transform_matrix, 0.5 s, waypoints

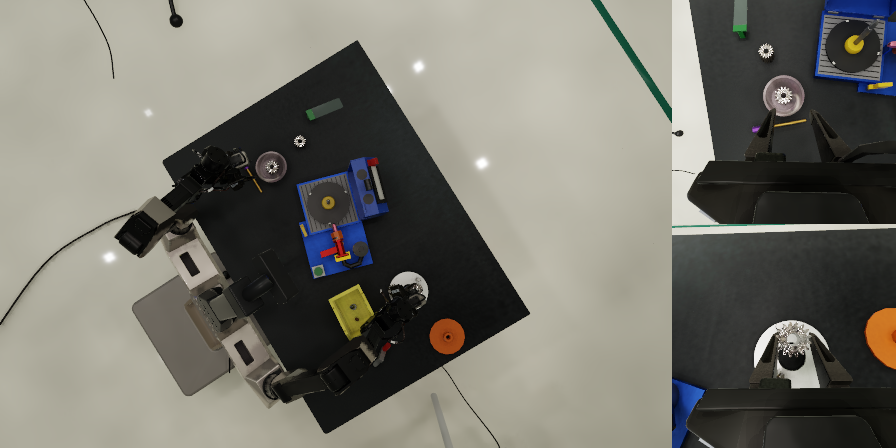R 533 -300 69, 80 1 -61, -1 -100 -3, 43. L 276 330 172, 67 -12 -74, -18 -98 -1, 50. Camera 382 -31 1459, 3 5 -100, 85 -52 0
right matrix: 0.606 -0.009 0.796 0.533 -0.028 -1.000 0.010 -0.300 0.795 -0.029 -0.606 0.069; gripper: 0.043
left matrix: 0.723 -0.185 0.665 0.276 -0.142 -0.983 -0.119 0.330 0.676 -0.008 -0.737 0.172; gripper: 0.050

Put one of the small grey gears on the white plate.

right matrix: 0.565 0.018 0.825 0.549 -0.015 -0.999 0.032 -0.284 0.825 -0.030 -0.564 0.069; gripper: 0.000
left matrix: 0.723 -0.185 0.665 0.276 -0.142 -0.983 -0.120 0.330 0.676 -0.008 -0.737 0.172; gripper: 0.051
